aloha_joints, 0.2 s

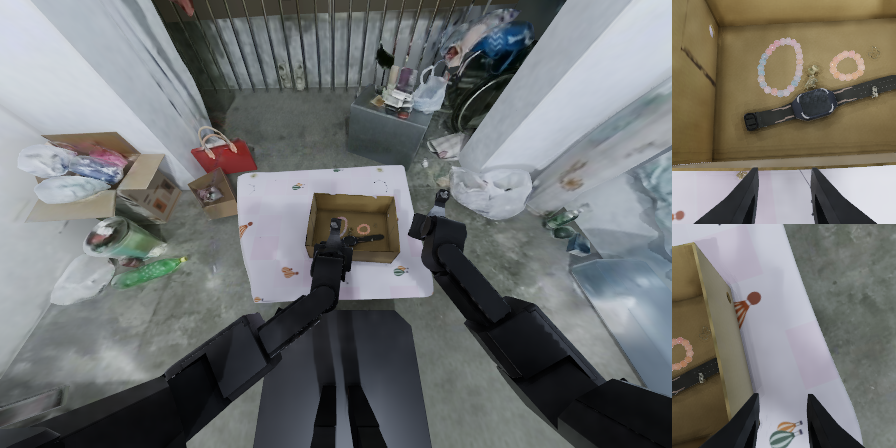R joints -5 21 30 -106 -12 -51 70, 494 -237 182, 51 -16 -85, -31 -95 -1, 29. L joints 2 -9 -53 100 3 47 -57, 441 28 147, 63 -8 -77, -12 -99 0, 32. Torso joints 122. Base. Camera 218 25 688, 50 0 -87, 1 -100 0
[0.037, -0.160, -0.929, 1.747, 0.051, 0.816, -0.986, 0.32, -0.080, 0.375, 0.515, -1.842, -0.207, -0.886, 1.224, 0.29, 0.122, 0.000, 0.000, 0.000]

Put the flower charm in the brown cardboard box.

[-0.026, -0.187, -0.922, 1.747, 0.100, 0.821, -0.852, 0.33, -0.080, 0.375, 0.515, -1.842, -0.207, -0.886, 1.224, 0.30, 0.122, 0.000, 0.000, 0.000]
